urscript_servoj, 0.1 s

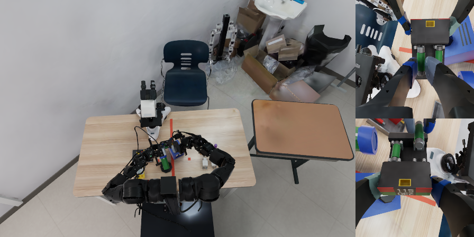R joints 50 34 -68 79 -14 33 24, 342 3 174, 24 75 -61, 72 28 63, 54. L joints -13 -44 38 105 5 -19 9, 322 55 196, 63 -62 -46, -73 -26 -64, 9. Camera -182 -38 1380, 51 0 -86, -4 -100 -2
servoj([0.8659, 0.6020, -1.1953, 1.3816, -0.2487, 0.5734, 0.4119]) # right
rq_move(117) # right
servoj([-0.2316, -0.7658, 0.6704, 1.8397, 0.0951, -0.3316, 0.1511]) # left
rq_move(232) # left

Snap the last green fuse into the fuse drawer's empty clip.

rq_move(223) # right
servoj([-0.2543, -0.7419, 0.6836, 1.8003, 0.1145, -0.3329, 0.1372]) # left
rq_move(255) # left
